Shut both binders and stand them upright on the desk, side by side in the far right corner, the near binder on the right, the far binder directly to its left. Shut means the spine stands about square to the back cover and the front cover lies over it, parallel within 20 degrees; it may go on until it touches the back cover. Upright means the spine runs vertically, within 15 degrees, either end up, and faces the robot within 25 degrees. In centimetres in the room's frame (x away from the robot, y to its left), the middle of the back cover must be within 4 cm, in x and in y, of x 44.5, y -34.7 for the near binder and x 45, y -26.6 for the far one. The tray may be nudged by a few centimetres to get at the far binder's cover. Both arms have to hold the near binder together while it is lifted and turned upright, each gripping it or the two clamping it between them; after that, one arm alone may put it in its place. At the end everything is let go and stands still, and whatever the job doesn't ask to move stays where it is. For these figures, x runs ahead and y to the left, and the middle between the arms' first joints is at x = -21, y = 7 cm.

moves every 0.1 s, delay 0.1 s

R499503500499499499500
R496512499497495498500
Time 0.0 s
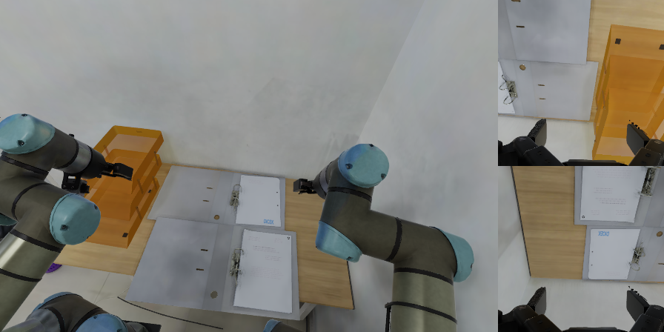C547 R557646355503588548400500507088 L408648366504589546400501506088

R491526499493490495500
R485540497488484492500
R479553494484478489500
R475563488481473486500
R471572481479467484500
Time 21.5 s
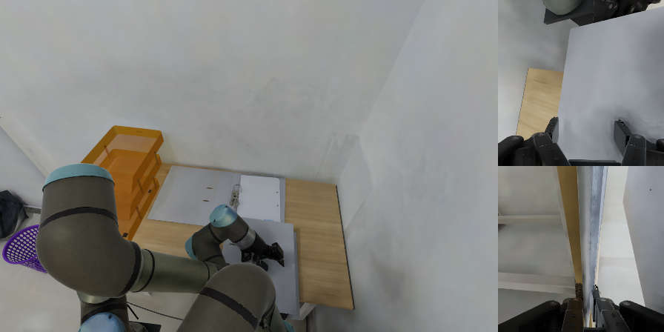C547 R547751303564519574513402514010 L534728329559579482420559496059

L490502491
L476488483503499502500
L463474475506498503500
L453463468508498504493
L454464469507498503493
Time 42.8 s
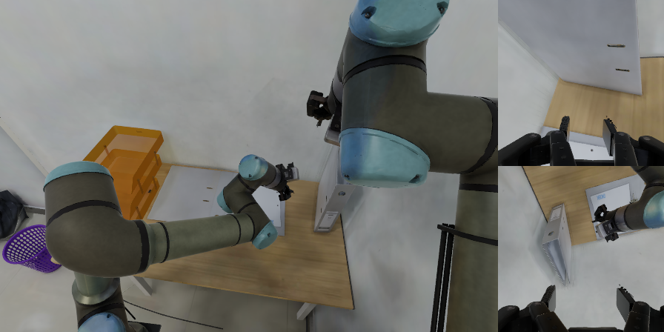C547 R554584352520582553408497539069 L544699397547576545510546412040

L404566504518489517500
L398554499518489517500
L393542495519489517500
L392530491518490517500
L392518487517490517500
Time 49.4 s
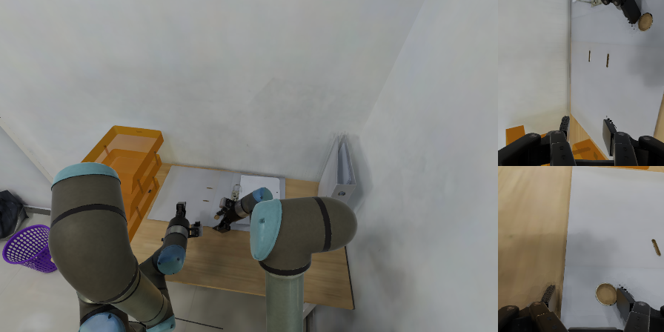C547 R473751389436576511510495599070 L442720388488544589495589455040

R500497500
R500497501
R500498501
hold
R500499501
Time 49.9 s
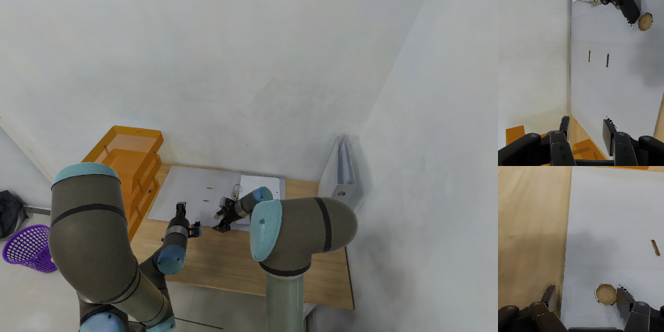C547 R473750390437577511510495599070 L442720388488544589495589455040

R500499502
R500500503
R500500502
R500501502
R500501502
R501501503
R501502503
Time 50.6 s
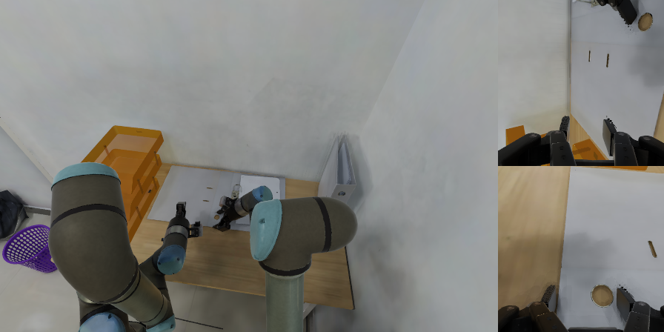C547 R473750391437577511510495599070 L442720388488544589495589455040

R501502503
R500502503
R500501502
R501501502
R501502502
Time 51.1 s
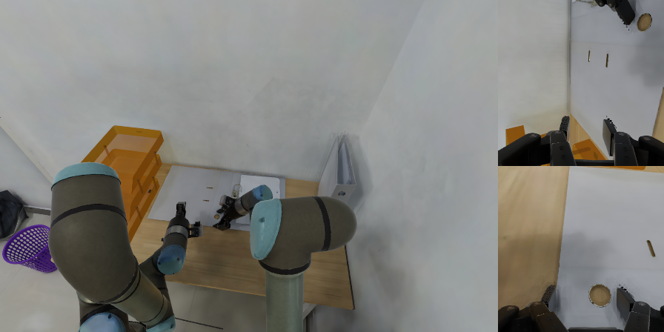C547 R473750392437577511511495599070 L442720388488544589495589455040

R501502502
R501502502
R501502502
R501502502
R501502502
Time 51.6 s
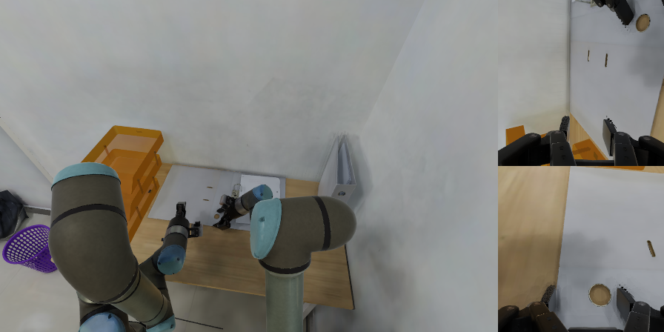C547 R473750393436576511510495599070 L442720388488544589495589455040

R501502502
R501502502
R501502502
R501502502
R501502502
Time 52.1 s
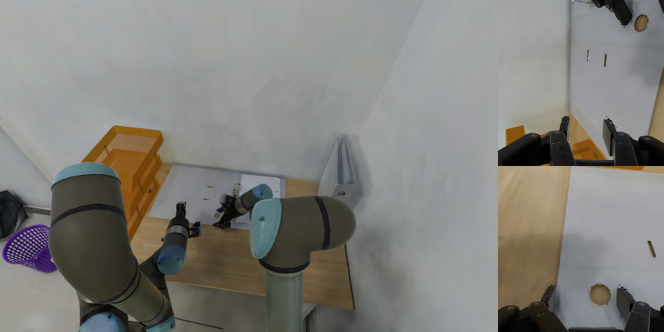C547 R473750393436576511510495599070 L442720388488544589495589455040

R502502502
R500500500
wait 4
R500501499
R500502498
R500503499
R500503499
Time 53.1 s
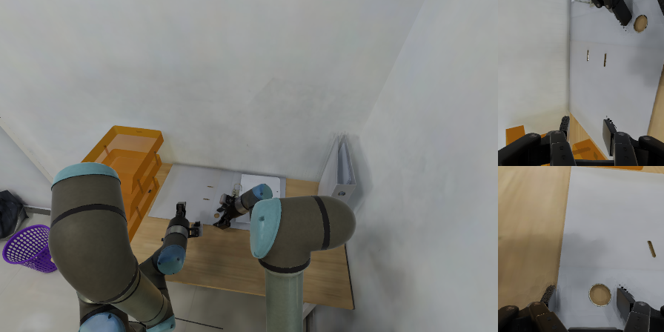C547 R473750394436576511511495599070 L442720388488544589495589455040

R500503500
R500503500
R500503501
R500500500
R500500500
R501499497
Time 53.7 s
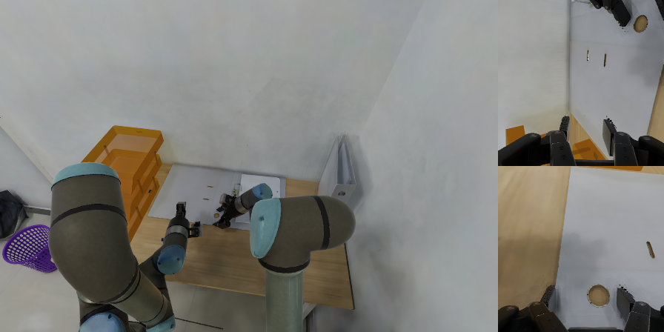C547 R473750394437577511511495599070 L442720388488544589495589455040

R500499498
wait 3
R500500499
R500500498500501500500
R501500497
R501500497501502501500
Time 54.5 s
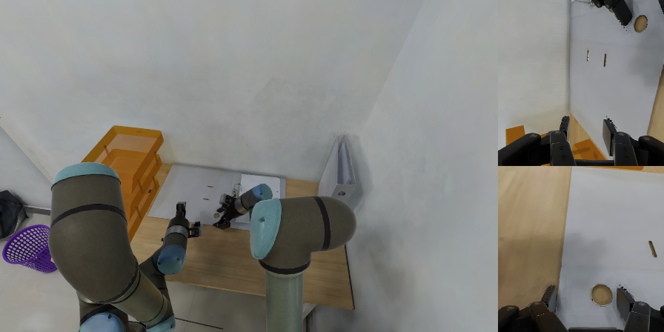C547 R473750393437577511511495599070 L442720388488544589495589455040

hold
R500501499
R500502499
R500503498
R500503499
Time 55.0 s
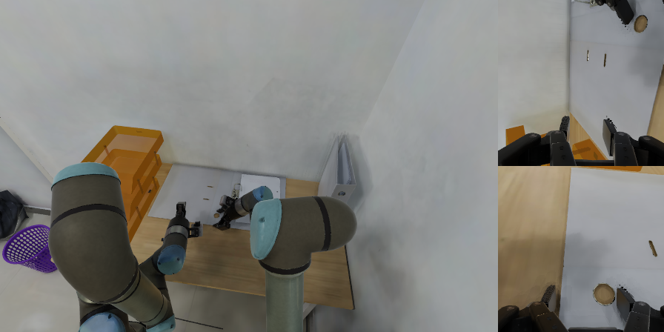C547 R473750392436576513513494599070 L442720388488544589495589455040

R500503500
R500502502
R500501502
R500501502
R500501502
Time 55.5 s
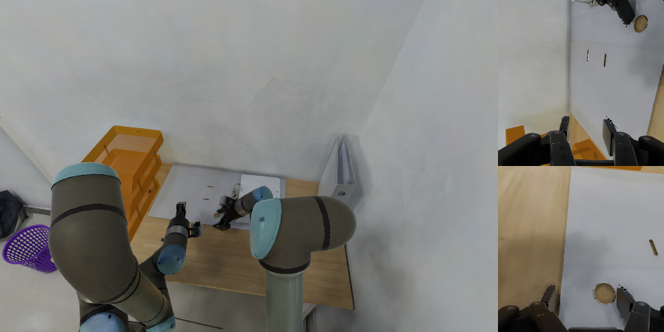C547 R473750392436576513513494599070 L442720388488544589495589455040

R500501502
R500501502
R501501502
R501501502
R501501502
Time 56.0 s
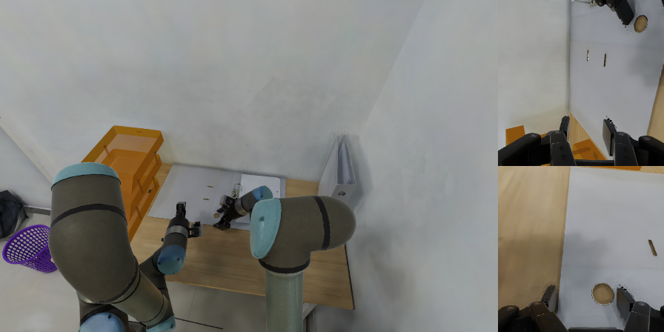C547 R473750393436576513513494599070 L442720388488544589495589455040

R500501502
R500501502
R500501502
R501501502
R501501503
R501501503
R500501503
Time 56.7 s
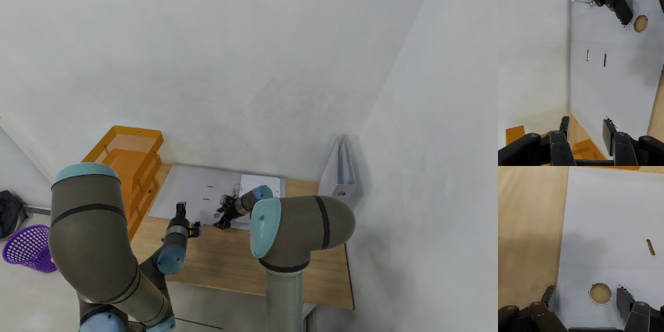C547 R473751393436576512512495599070 L442720388488544589495589455040

R500500500
hold
R500499499
hold
hold
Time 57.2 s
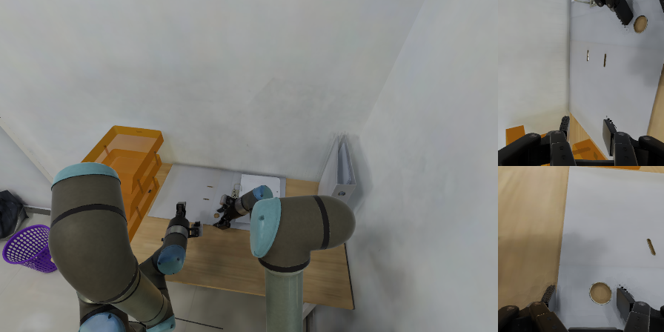C547 R473750393436576512513494599070 L442720388488544589495589455040

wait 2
R500500502
R501500504
R501500504
R501499504
R501498505
R501497505
R501495505
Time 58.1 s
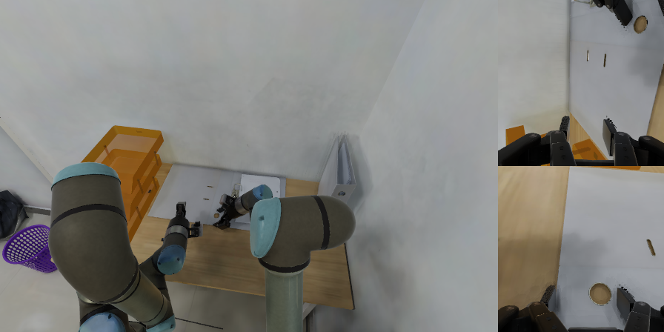C547 R473750394436576511512495599070 L442720388488544589495589455040

R501493505
R501491505
R501489505
R501487505
R501486505
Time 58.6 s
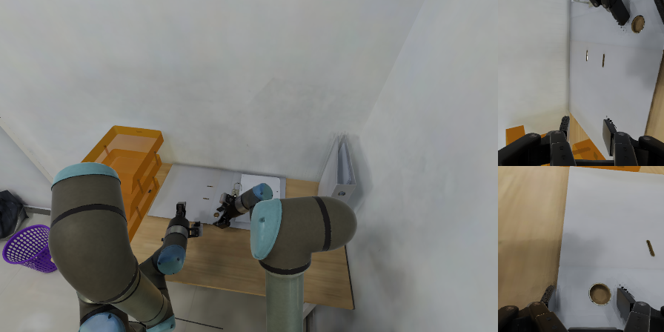C547 R473748394436576511512496599070 L442720388488544589495589455040

R501485506
R501484506
R501482506
R502480507
R502479507
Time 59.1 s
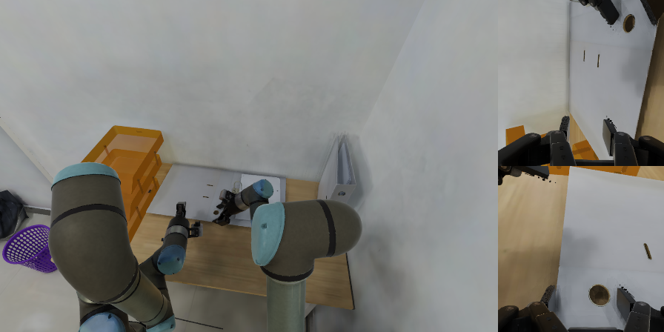C547 R473742394436576511512496599070 L442720388488544589495589455040

R502478508
R502477508
R502476509
R502476510
R502476510
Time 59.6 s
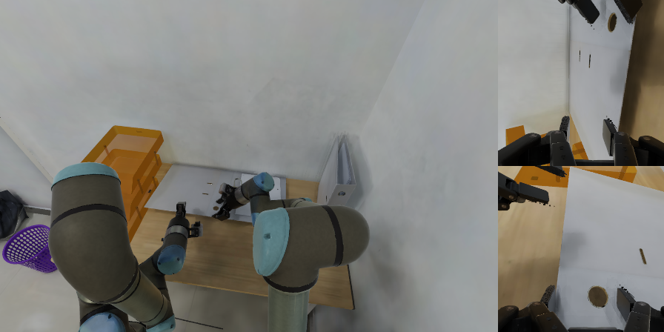C547 R473733395436576511512496599070 L442720388488544589495589455040

R503476510
R500500500500500500500
R500500500
R499514492
hold
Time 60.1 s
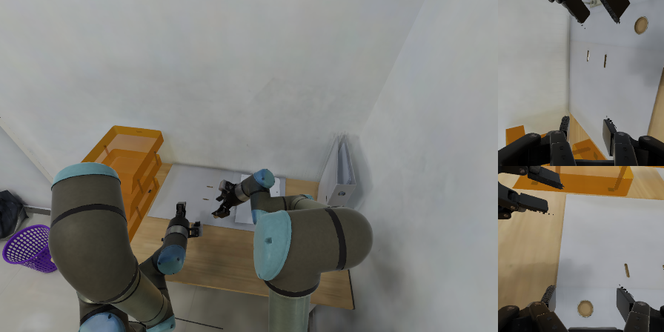C547 R473731395436576511512496599069 L442720388488544589495589455040

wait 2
R500501500
R500502499
R500503499
R500504499
R500504499
R500504499
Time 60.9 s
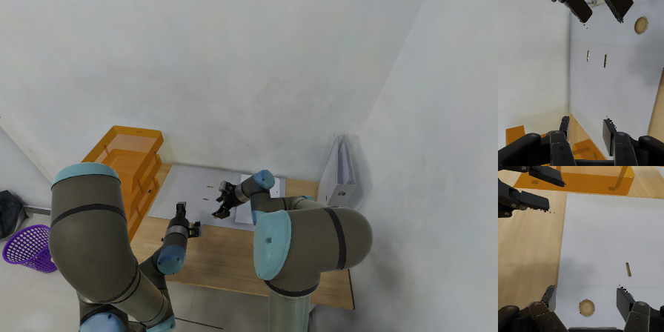C547 R473732395436576511512496599069 L442720388488544589495589455040

R500504499
R500504499
R499504498
R499504499
R499504499
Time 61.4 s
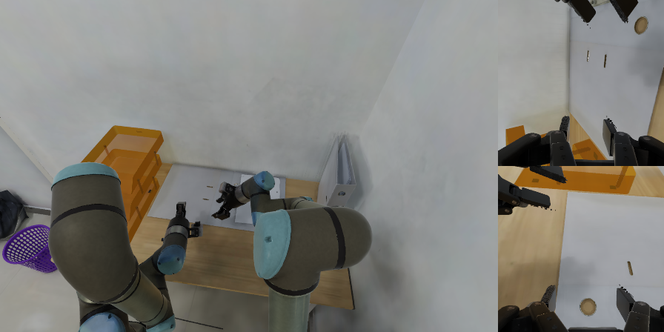C547 R473733395436576511512495599069 L442720388488544589495589455040

R500504499
R500503498
R500504498
R499504499
R499504499501501500500
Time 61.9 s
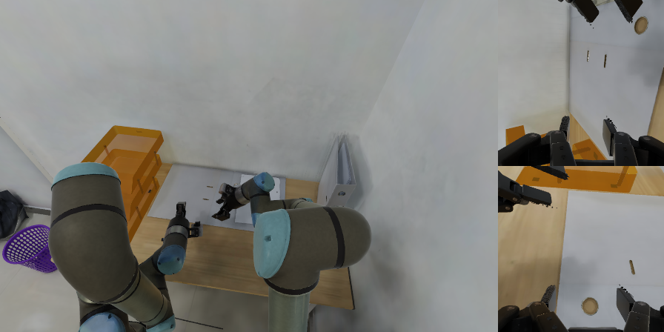C547 R473734394436576511512496599069 L442720388488544589495589455040

R499504499
R500504498
R500504499
R500504498
R500504499
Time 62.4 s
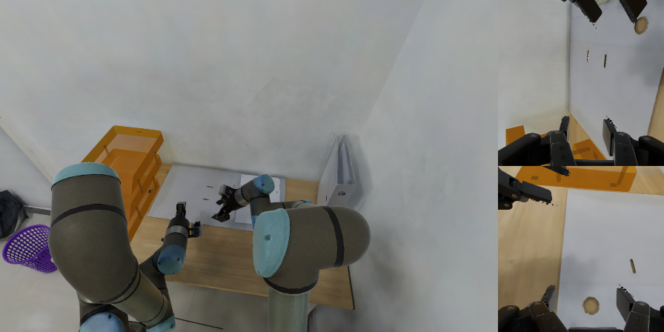C547 R473735394436576513513495599069 L442720388488544589495589455040

R500504498
R499504499
R499504499
R499504499
R500503499
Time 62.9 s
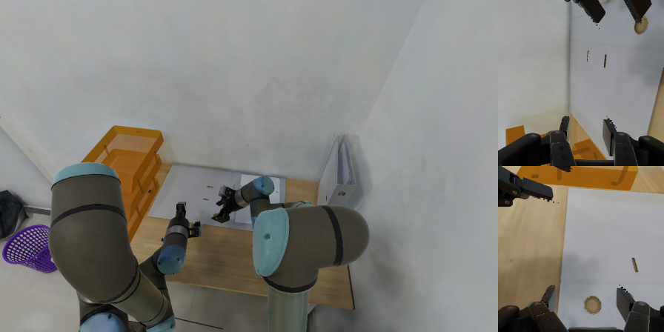C547 R473736393436576513513495599069 L442720388488544589495589455040

R500504499
R500504499
R500505499
R500504499
R500504499
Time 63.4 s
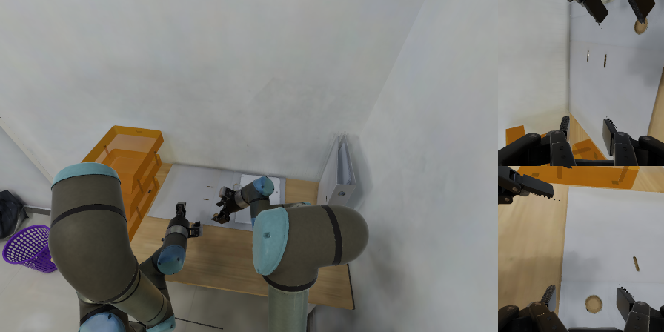C547 R473737393436576513513495599069 L442720388488544589495589455040

R499504499
R499505499
R499505499
R500504499
R500504499
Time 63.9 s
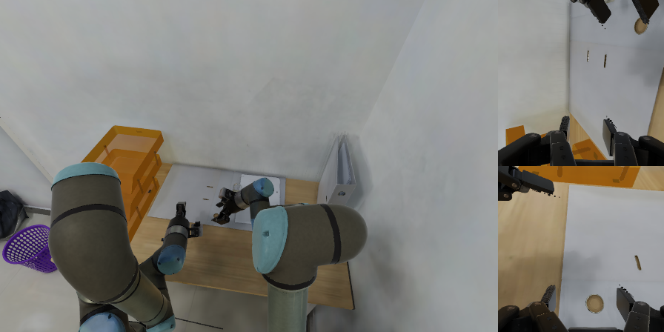C547 R473739393436576513513495599069 L442720388488544589495589455040

R500504499
R500505499
R500504499
R499504499
R499504499
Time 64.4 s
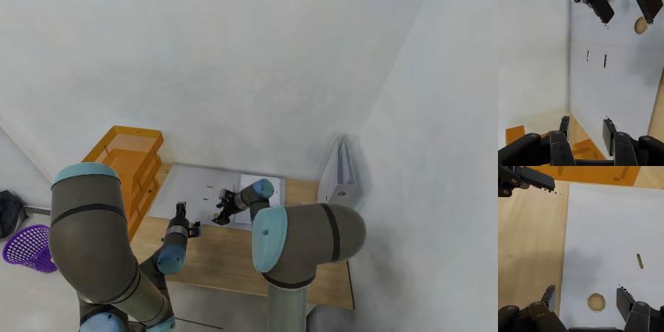C547 R473740392436576513513495599069 L442720388488544589495589455040

R499505499
R500505499
R500504499
R500504499
R500504499
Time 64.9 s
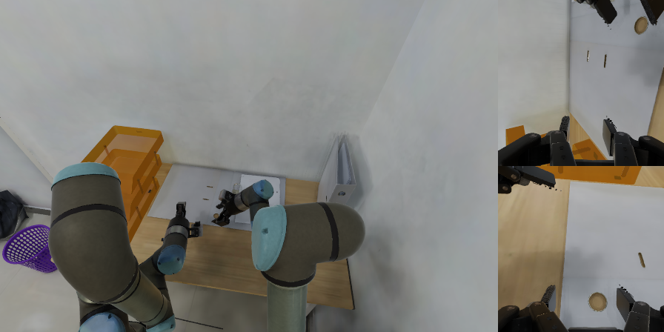C547 R473741392436576513513495599069 L442720388488544589495589455040

R500505499
R499505499
R499504499
R499504499
R500504499
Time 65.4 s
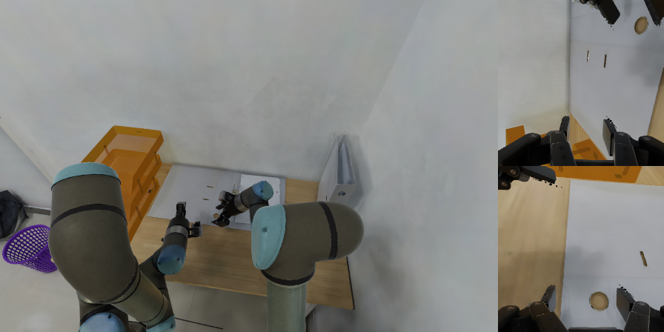C547 R473742392436576513513495599069 L442720388488544589495589455040

R500505499
R500504499
R500504499
R500504499
R500504499
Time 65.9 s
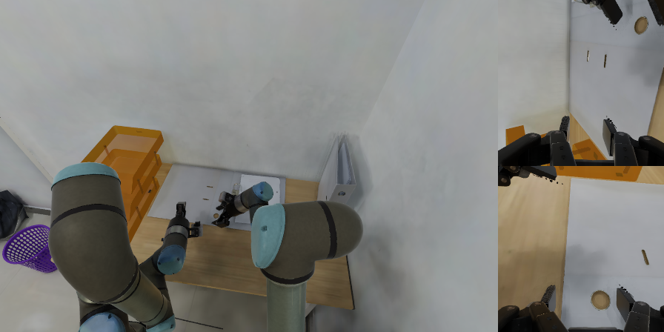C547 R473743392436576513513495599069 L442720388488544589495589455040

R499504500
R499504500
R499505500
R500504500
R500504500
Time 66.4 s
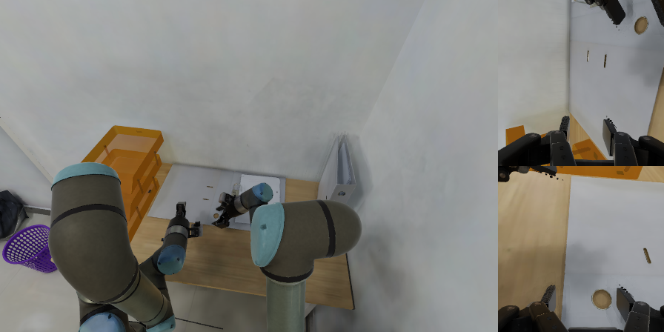C547 R473745392436576513513495599069 L442720388488544589495589455040

R500504500
R500504499
R500504499
R500504499
R500505500
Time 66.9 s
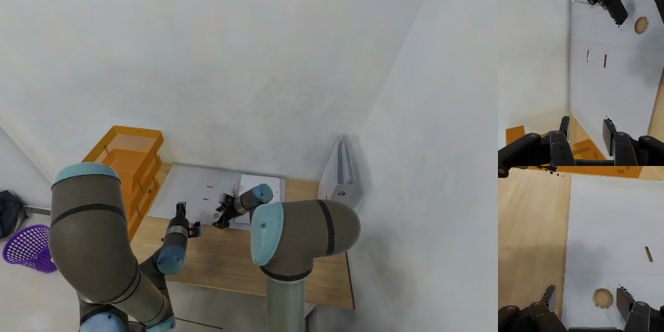C547 R473746391436576513513495599069 L442720388488544589495589455040

R500505500
R500504500
R500504500
R500504500
R500504500
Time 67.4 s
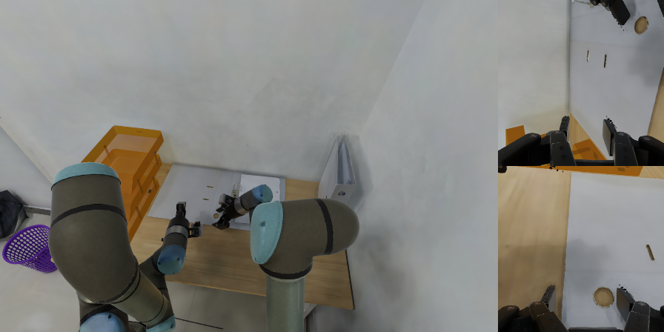C547 R473747391436576513513495599069 L442720388488544589495589455040

R500503500
R500504500
R500504500
R500504500
R500503500
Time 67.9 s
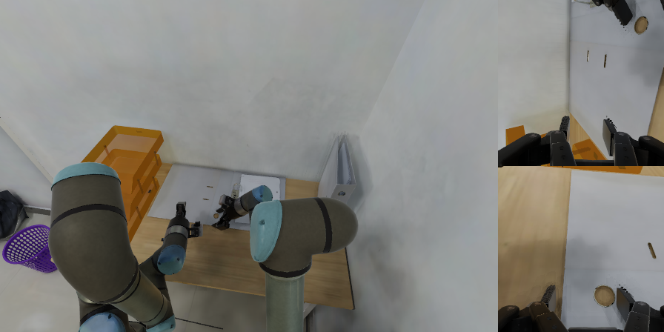C547 R473748391436576513513495599069 L442720388488544589495589455040

R500504500
R500503500
R500503500
R500502500
R500503501
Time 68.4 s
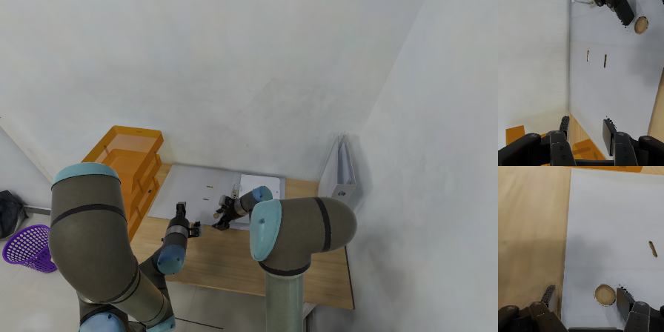C547 R473749391436576513513495599069 L442720388488544589495589455040

R500503501
R500503501
R500502501
R500502502
R500502502
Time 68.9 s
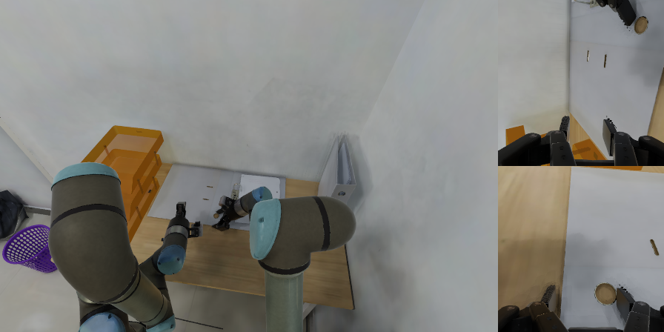C547 R473750392436576512513495599069 L442720388488544589495589455040

R500502502
R500502502
R500501502
R501501502
R500500500
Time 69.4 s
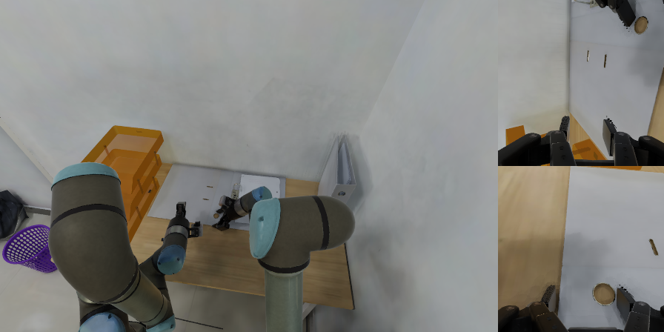C547 R473751392436576513513495599070 L442720388488544589495589455040

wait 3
R500500501
R500500503
R500500503
R500500503
R500500503
R500500503
R500500503
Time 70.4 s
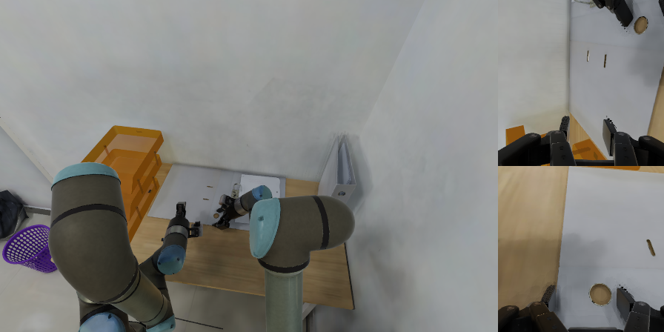C547 R473750394436576512513495599070 L442720388488544589495589455040

R501500503
R501499503
R501498503
R501496503
R501494503
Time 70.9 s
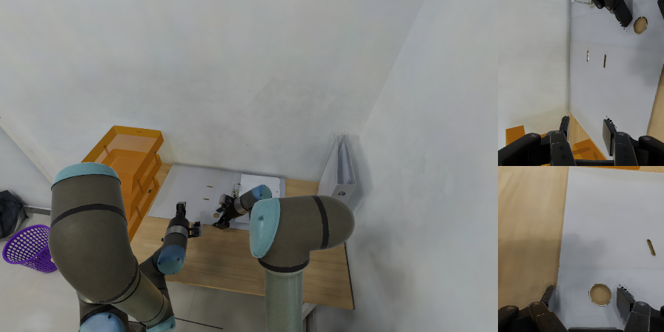C547 R473751394436576512513496599070 L442720388488544589495589455040

R501491503
R500489504
R500488504
R500487504
R501489504
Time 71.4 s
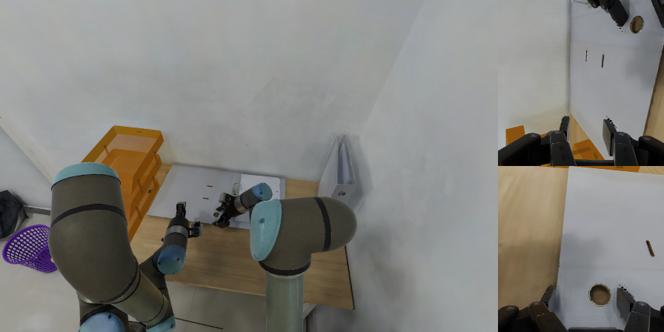C547 R473747394436576512513496599070 L442720388488544589495589455040

R501493504
R501496504
R501497503
R501497503
R501497503
R501497504
R501497503
R501493504
R501488504
R501484504
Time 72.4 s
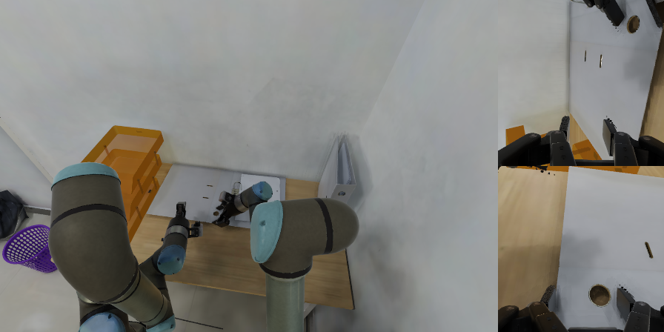C547 R473745394436576512513496599070 L442720388488544589495589455040

R501483505
R501483505
R500483505
R501484505
R501485505
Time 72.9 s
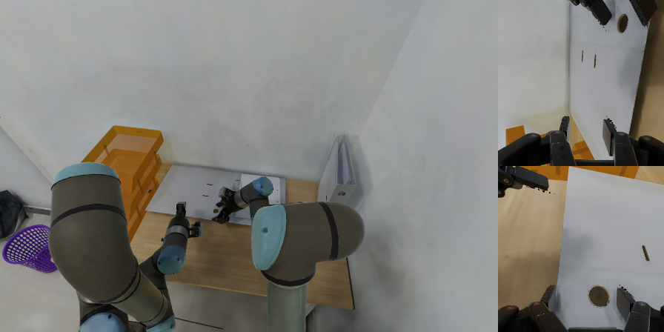C547 R473739394436576512513496599070 L442720388488544589495589455040

R501486505
R501487505
R501491505
R501495504
R501497504
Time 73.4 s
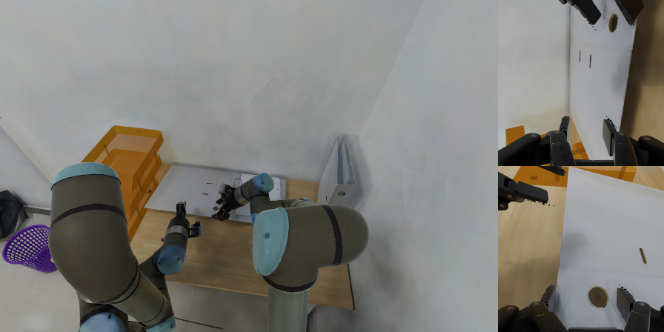C547 R473735395436576512513496599070 L442720388488544589495589455040

R501497504
R501497504
R501497503
R501497503
R501497503
R501493504
R501489505
R501485506
R501485506
R501485506
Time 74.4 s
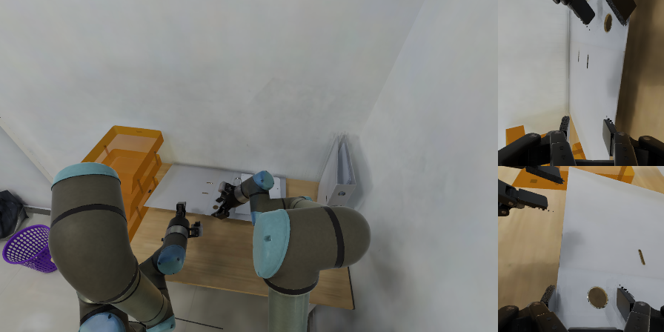C547 R473732396436576512513496599070 L442720388488544589495589455040

R501485506
R501487506
R501488506
R501492505
R501494504
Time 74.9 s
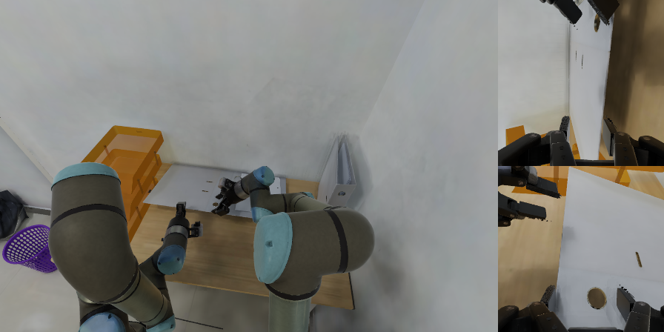C547 R473727397436576512513496599070 L442720388488544589495589455040

R501497503
R501497503
R501497503
R501497503
R501497503
R501497503
R501494504
R501492506
R501489506
R501489506
R502488507
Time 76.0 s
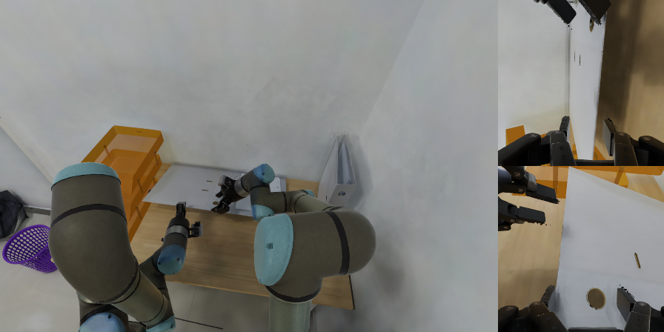C547 R473725397436576512513496599070 L442720388488544589495589455040

R502489507
R501491506
R501494505
R501497504
R501497504
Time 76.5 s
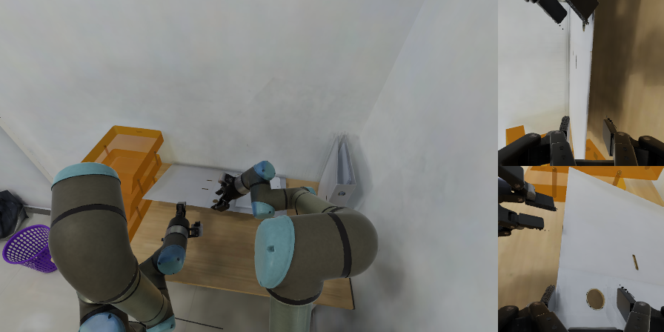C547 R473723398436576511513496599070 L442720388488544589495589455040

R501497504
R501497504
R501497504
R501497504
R501497503 L499501502
R501497503 L498502504502500500500
R501497503 L497505509505500500500
R501498503 L495507512507500500500
R501498503 L496506509505500500500
R501498503 L496505509505500500500
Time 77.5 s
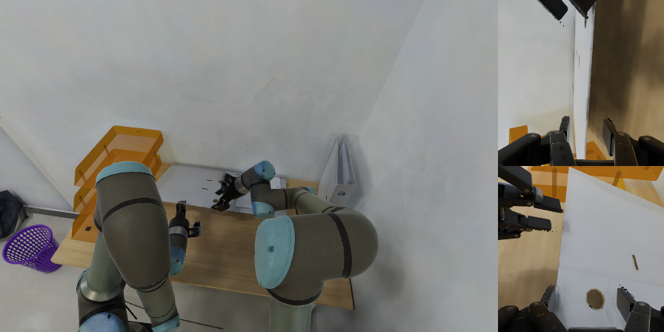C547 R473722398436576512513496599070 L440722391488538592495592461040

R501498503 L496505510506500500500
R501498503 L496506511506500500500
R501498503 L496506511504500500493
R501498503 L497506512503500500493
R501498503 L497505510502500500493
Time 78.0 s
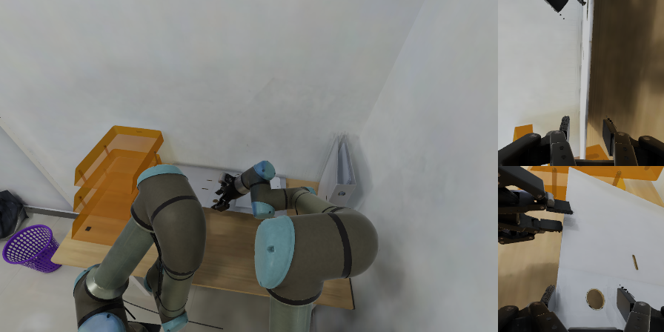C547 R473722398436576512513496599070 L439724396488532594496595468034

R501498503 L497505510501500500495
R501498503 L498504512500500500495
R501498503 L498504511
R501498503 L499503508
R501498503 L498504507
